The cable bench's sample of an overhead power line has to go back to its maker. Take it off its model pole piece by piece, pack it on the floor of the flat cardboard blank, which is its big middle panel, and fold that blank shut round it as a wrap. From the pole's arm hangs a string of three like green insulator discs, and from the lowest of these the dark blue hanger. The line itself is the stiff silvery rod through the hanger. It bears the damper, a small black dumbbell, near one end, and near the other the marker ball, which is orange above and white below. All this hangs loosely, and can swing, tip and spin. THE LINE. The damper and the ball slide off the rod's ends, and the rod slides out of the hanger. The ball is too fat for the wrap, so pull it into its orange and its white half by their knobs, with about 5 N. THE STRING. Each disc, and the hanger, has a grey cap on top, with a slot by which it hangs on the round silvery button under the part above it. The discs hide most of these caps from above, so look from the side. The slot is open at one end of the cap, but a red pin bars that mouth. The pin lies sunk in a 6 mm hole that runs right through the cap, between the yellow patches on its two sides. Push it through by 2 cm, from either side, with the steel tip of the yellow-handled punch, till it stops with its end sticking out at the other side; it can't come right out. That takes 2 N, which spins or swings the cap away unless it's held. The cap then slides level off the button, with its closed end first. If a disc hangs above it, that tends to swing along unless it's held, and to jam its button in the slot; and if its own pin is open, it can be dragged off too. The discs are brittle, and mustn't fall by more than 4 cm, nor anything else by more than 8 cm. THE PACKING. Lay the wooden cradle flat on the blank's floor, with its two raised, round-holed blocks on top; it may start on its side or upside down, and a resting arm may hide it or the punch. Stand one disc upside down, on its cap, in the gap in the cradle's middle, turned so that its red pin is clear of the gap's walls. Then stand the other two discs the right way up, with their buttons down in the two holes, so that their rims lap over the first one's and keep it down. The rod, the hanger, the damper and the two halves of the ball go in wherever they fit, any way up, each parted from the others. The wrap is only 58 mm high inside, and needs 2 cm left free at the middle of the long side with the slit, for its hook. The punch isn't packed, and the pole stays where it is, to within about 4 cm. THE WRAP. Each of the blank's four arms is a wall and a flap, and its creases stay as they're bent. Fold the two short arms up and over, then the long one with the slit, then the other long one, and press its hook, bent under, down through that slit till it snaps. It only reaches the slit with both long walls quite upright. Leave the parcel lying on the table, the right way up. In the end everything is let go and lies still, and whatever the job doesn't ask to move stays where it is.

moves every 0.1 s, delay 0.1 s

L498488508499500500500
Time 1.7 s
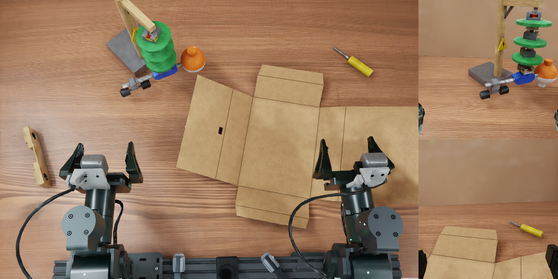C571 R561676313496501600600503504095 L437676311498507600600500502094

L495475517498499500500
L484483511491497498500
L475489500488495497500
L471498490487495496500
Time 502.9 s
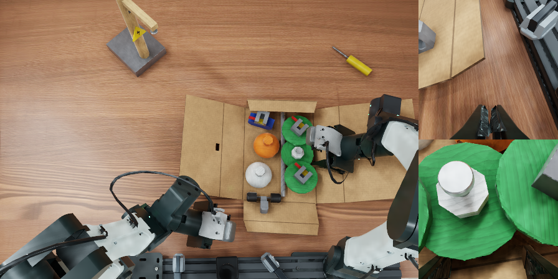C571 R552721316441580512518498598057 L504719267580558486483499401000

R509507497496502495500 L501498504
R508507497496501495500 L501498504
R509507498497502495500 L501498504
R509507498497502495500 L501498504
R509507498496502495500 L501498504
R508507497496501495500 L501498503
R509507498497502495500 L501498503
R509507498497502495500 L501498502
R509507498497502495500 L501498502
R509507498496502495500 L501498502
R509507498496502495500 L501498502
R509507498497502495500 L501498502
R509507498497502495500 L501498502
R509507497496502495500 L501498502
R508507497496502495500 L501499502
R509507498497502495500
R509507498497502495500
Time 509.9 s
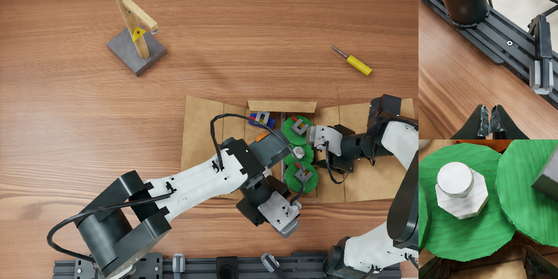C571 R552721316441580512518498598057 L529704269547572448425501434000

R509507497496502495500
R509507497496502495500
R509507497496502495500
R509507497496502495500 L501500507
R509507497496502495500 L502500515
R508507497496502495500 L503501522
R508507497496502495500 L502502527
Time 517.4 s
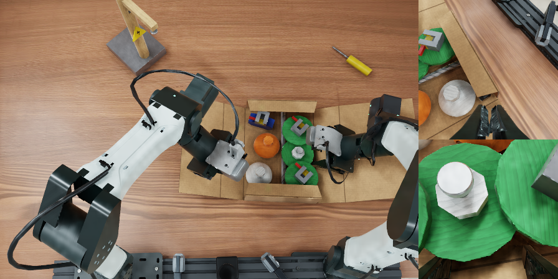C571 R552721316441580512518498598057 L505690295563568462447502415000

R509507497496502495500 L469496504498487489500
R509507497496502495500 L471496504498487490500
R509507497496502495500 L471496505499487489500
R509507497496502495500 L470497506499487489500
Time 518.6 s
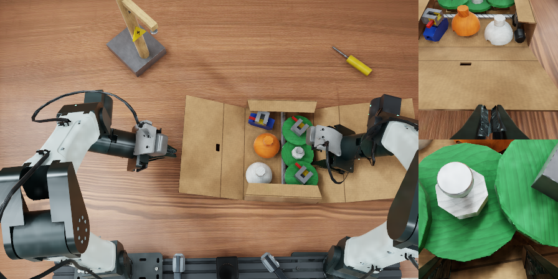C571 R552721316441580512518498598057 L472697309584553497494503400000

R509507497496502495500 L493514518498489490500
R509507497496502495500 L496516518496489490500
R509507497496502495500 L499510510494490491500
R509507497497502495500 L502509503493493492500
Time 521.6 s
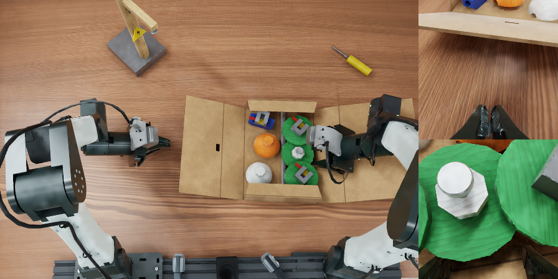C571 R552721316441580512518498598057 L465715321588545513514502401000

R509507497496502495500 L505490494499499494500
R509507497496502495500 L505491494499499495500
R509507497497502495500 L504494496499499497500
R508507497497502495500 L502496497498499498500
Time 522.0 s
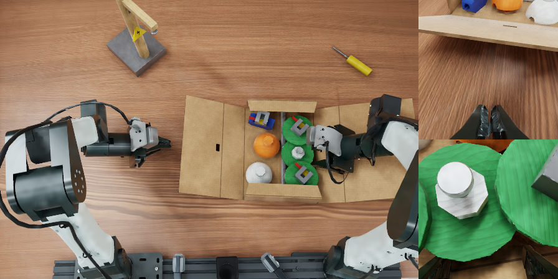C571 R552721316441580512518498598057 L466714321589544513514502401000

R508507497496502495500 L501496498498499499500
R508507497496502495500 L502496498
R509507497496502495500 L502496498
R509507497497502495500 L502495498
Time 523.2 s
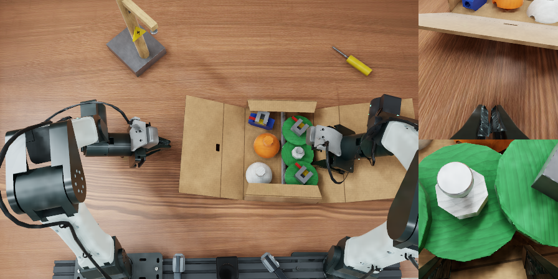C571 R552721316441580512518498598057 L465715321589545513514501401000

R508507497497502495500 L502495499
R508507497496502495500 L502495499
R509507497496502495500 L514495497
R509507497496502495500 L527496496
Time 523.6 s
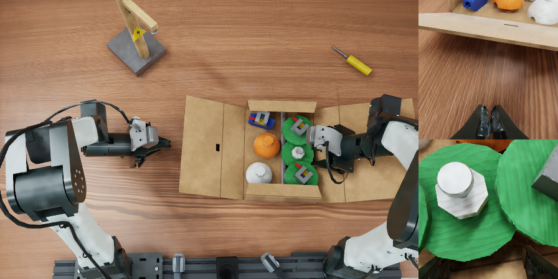C571 R552721316441580512518498598057 L465714321589544514515501401000

R509507497496502495500 L536496493
R508507497496502495500 L539497489493500498500
R509507497497502495500 L531489490490498498500
R509507497496502495500 L524481492490497498500
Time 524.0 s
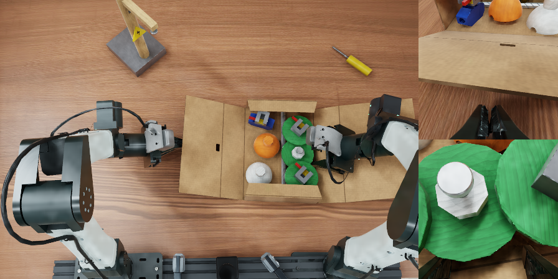C571 R552721316441580512518498598057 L476713320589543515513508401000

R508507497496502495500 L519473496493497500500
R508507497496501495500 L518470497495498500500
R509507497496502495500 L521471497496499500500
R509507497497502495500 L522472497496499501500
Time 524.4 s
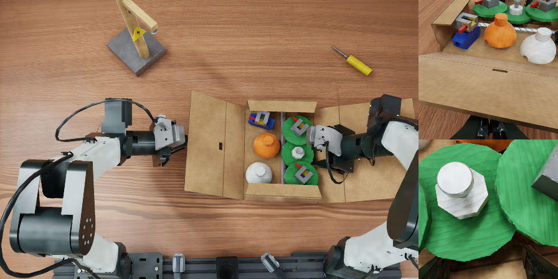C571 R552721316441580512518498598057 L483704319590542514514503401000

R509507497497502495500 L525474497496499501500
R508507497496502495500 L527474499498499501500
R508507497496501495500 L530475502
R509507497496502495500 L532475503
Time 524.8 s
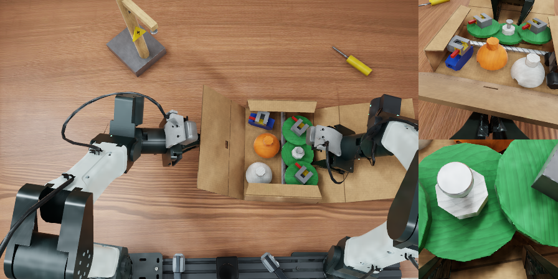C571 R552721316441580512518498598057 L489697317590543513514501401000

R509507497497502495500 L534477504
R509507497497502495500 L535477505
R508507497496501495500 L537480505
R508507497496501495500 L538482505500497500500
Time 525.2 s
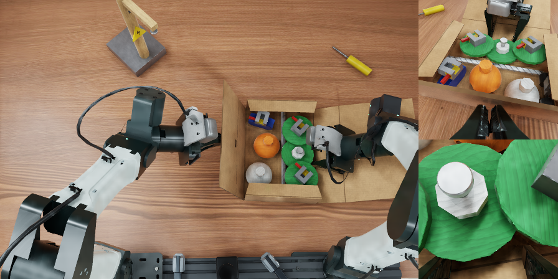C571 R552721316441580512518498598057 L499691316589543512513500401000

R509507497496502495500 L539486505500497500500
R509507497497502495500 L539489505500497501500
R509507497497502495500 L540496506500497503500
R508507497496502495500 L539503508499496505500
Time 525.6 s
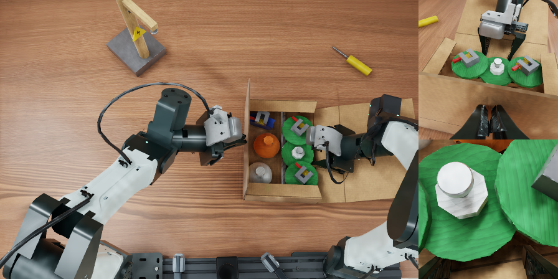C571 R552721316441580512518498598057 L513687314590543511512500401000

R504502498498501497500 L537512508500496506500
R500496500500500500500 L534517509500496507500
R500496500 L528522509501496508500
R500496500 L522524509501496508500
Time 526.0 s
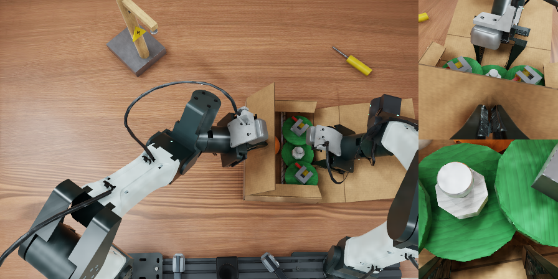C571 R552721316441580512518498598057 L523691314587548510512498401000

R500497501 L517523509501496507500
R500497501 L512518509502496506500
R500497500 L508518509502496506500
R500497500 L506518510502497506500
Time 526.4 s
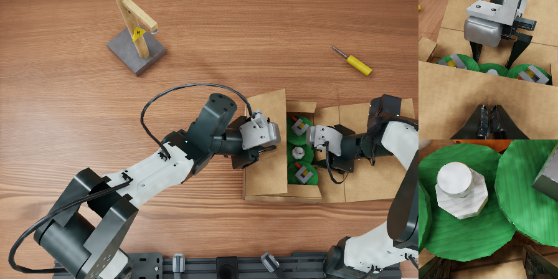C571 R552721316441580512518498598057 L528695313585552510512498401000

R500496500 L505519510501497506500
R500496500 L505519509502497506500
R500497500 L505519508502497506500
R501496501 L505519508502497506500
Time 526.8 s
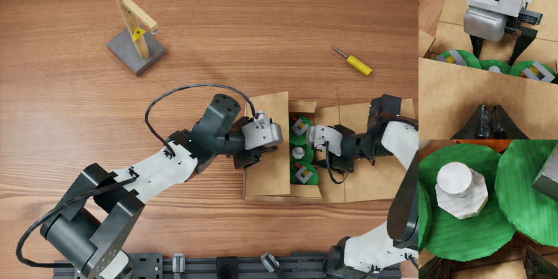C571 R552721316441580512518498598057 L529698314584554510513498401000

R500497500 L504520507502497506500
R500496501 L503518508502497505500
R500496500 L502515507502497505500
R500497500 L502514507502497505500
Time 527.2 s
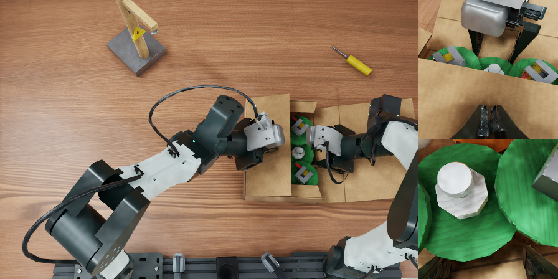C571 R552721316441580512518498598057 L530700314583555509513498401000

R501497501 L502513507502498504500
R500497500 L502513507502498504500
R500496500 L502513507502498504500
R500497500 L501512507503497504500
R500497500 L501512507503497504500
R500497500 L501512507502497505500
R500496500 L501512505502498504500
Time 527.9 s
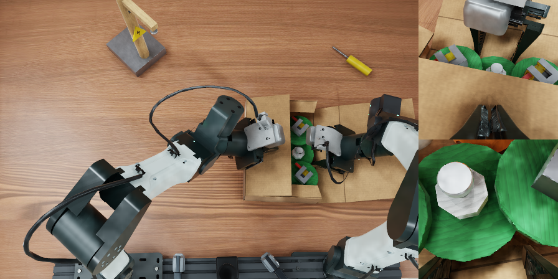C571 R552721316441580512518498598057 L530700314583555510514498401000

R500496500 L502512505502498504500
R500497500 L502512505502498504500
R500497501 L501512505502498504500
R500497500 L501512505502498504500
R500496500 L501512505502498504500
R500496500 L501512505502498504500
R500497500 L501512505502498504500
R501496501 L501511505501498504500
R500496500 L501507505501499503500
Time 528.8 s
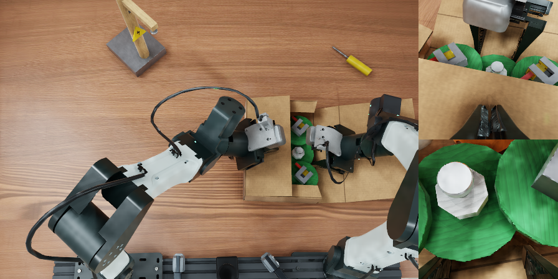C571 R552721316441580512518498598057 L530702314582556511514498401000

R500497501 L500503504
R501497501 L500501504
R500497500 L500501503
R500496500 L500501503
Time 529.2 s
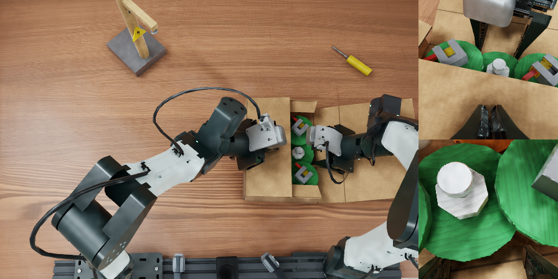C571 R552721316441580512518498598057 L530703315581557511514499401000

R500497500 L500501503
R500497500 L500501503
R500496500 L500501503
R500496500 L499500502
R500497500
R501497501
R500497500
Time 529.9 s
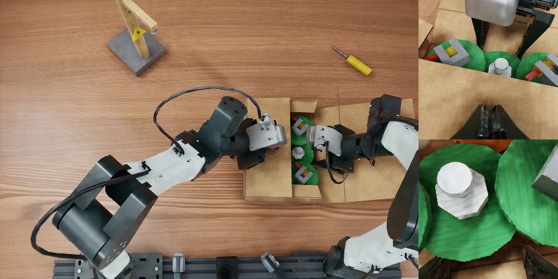C571 R552721316441580512518498598057 L530703315581558512514500401000

R507473500 L497487501
R513450499 L494475501
R521439508505500499500 L493468500
R525436520513500499500 L494461502504500496500
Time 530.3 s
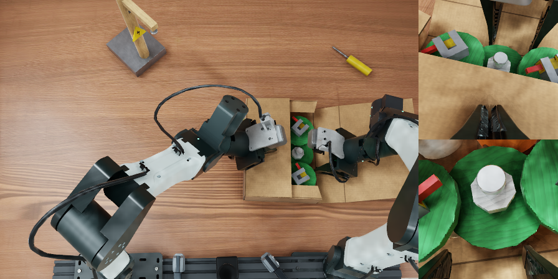C571 R553716311441581503517509598057 L528704314578562510515497401000

R525442518512500500500 L496456506506500494500
R518455514511500500500 L498461506505501494500
R520463508509507502500 L485468506505501494500
R521466500505514504500 L472473505504502494500
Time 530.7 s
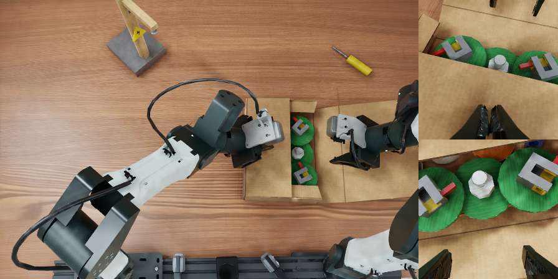C571 R559704313442581505518506598057 L526698315577563511516497401000

R524465497504520506500 L462477502503502494500
R523464498504521506500 L458485496502504495500
R516468501505518506500 L470490491502505495500
R515469501504518506500 L470491491502506494500
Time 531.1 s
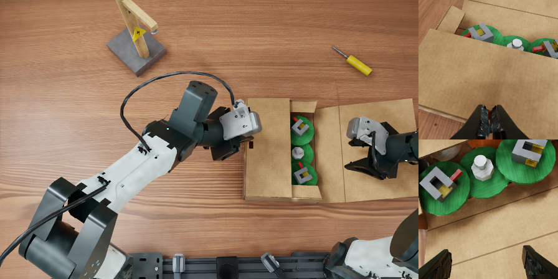C571 R567699308441580512534511593057 L513695319577562515520499402000

R517468500503520507500 L467490491502506494500
R515470501504518506500 L471489492502505494500
R518469502504519506500 L486491492503512491500
R521467500503522507500 L497495491503518489500
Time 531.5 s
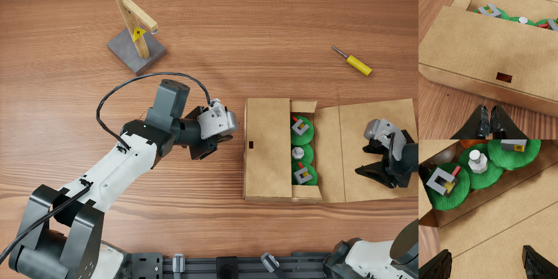C571 R572695305440578518549518585057 L503696320577562515519499402000

R523467501504522506500 L500511493502519488540
R522469504505521505500 L503521497503518488540
R520471505505519504500 L504525498504516488525
R514474506505515503500 L504513498504512489500
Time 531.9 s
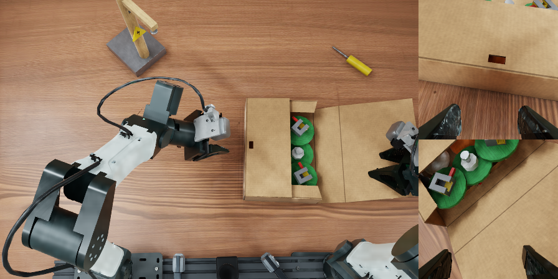C571 R579691302439575526563526573057 L501704318581559502505497400041

R516474506505516504500 L512511497504509490539
R521474505504519505500 L521513497503507491538
R521475505504518504500 L520515493499505493518
R524476506503520506500 L513510487495504495500
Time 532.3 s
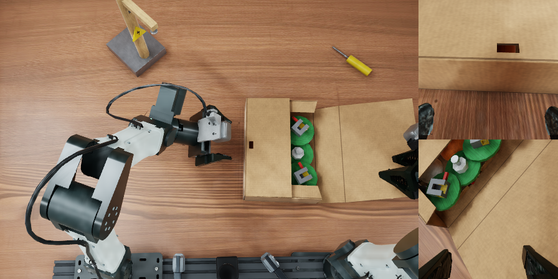C571 R584689300441574533572530562057 L504712321584555500497505400080

R528477506502522508500 L506500488495502495500
R534479507502526509491 L503496489496502495500
R535480508501526509491 L502496489495502496500
R536480509501527510490 L502496488495502496500
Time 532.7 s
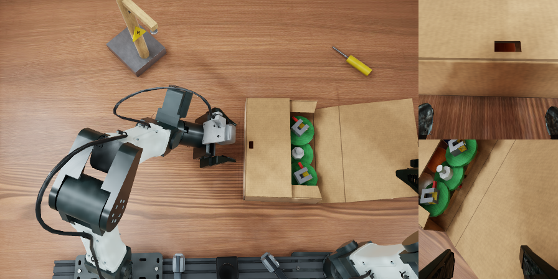C571 R592687299444572541581538545051 L506714321584554499496504400081

R537481510501527510494 L502496489495502496500
R538482511502528511492 L503495489496502495500
R539482511502528511495 L503495489496502495500
R539482512502528510493 L503496489496502496500
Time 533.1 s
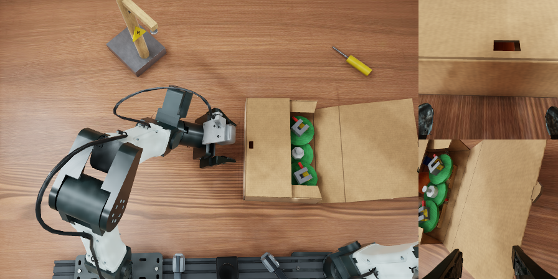C571 R603687300448569551585548522040 L506714321584554499496504400081

R537482511502525508495 L502496489496502496500
R530481511503521507500 L502495489496502495500
R519485513504515505500 L502495489496502496500
R511488516505511503500 L502496489496502496500
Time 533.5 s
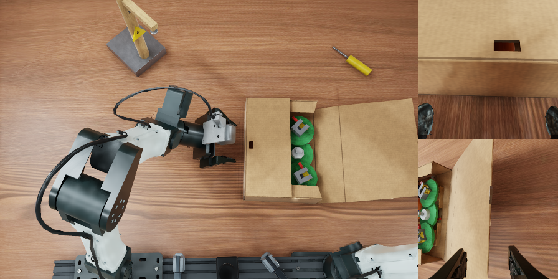C571 R611687301454568557584555503035 L506714321584554499496504400081

R506490516506508502500 L502495489496502495500
R502491515506507503500 L503495489496502495500
R497492514505505503500 L502495489496502496500
R496491514505504503500 L502496489496502496500
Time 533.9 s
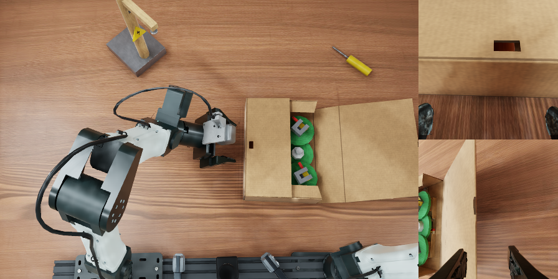C571 R615688303458568561583555496035 L506714321584554499496504400081

R496490514506504503500 L502495489496502496500
R497489513506504502500 L502495489496502496500
R497487511506504502500 L503495489496502495500
R498485509506503502500 L503495489496502495500
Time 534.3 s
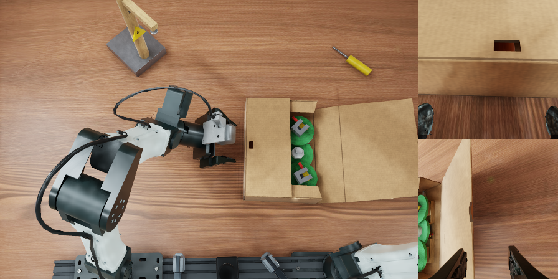C571 R614691306458568561582556494035 L506714321584554499496504400081

R498484508507502501500 L502496489496502496500
R498483508507502500500 L502496489496502496500
R499484508507502500500 L502496489496502496500
R499483507507502500500 L502495489496502496500
R499483507507502500500 L502495489496502496500
R499483508507502500500 L502496489496502496500
R499483507507502500500 L503495489496502496500
R499483507507502500500 L502495489496502496500
R499483507507502500500 L502495489496502496500
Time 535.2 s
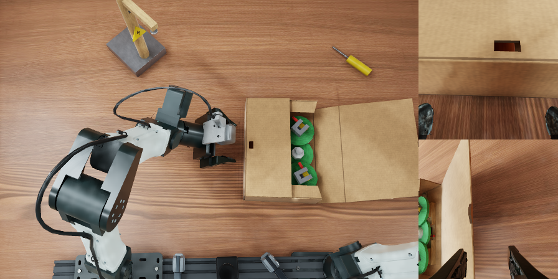C571 R614691306458567561582557493035 L506714321584554499497504400081

R499483507507502500500 L502495489496502496500
R499483507507502500500 L502495489496502496500
R498477509509502499500 L503495489496502496500
R497471512512502499500 L502495491497502496500
R497473510511502499500 L502495494498501497500
R498478508509502499500 L502495495499501497500
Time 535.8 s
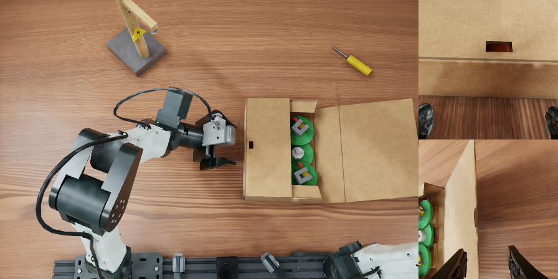C571 R614689307459565564582558494035 L506714319585553497496501400081

R499482507507501499500 L501496496499501497500
R499484506506501499500 L502495497
R499488504504501499500 L502495498
R500491503503500499500 L502495498
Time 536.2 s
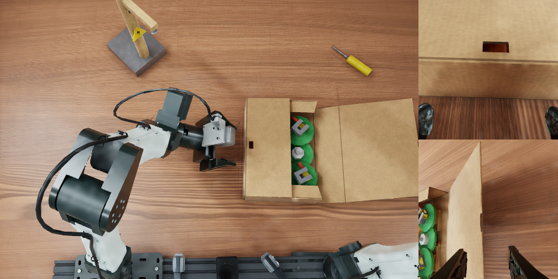C571 R614687308459564565581558495035 L506714319585553496495500400081

R500494502502500499500 L501496498
R500496501500500499500 L501496498
R500497501 L501496498
R500496501 L501496498
R500495502 L501496498
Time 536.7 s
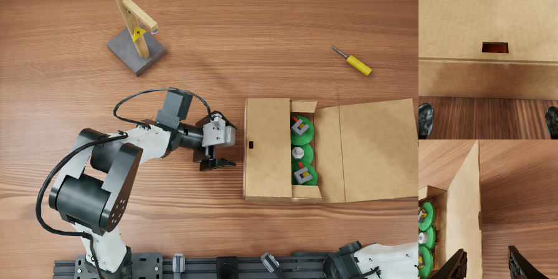C571 R614688307459565564582557494035 L506714318585552496495500400081

R500495503 L501496498
R500494503 L501496499
R500494503 L501497500
R500494503 L501497501
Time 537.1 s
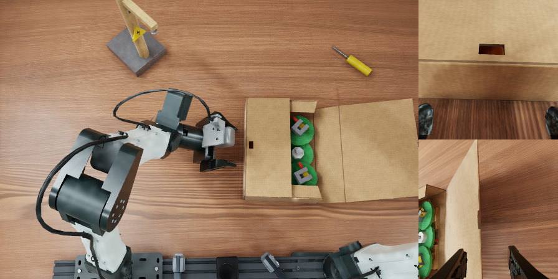C571 R614688307459565564582557494035 L507714318586551495495500400081

R500494503 L500497501
R500494503 L500497501
R500494503 L501497501
R500494503 L500497501
R501494502 L500498501
R501495502 L500497501
R501495501 L500497501
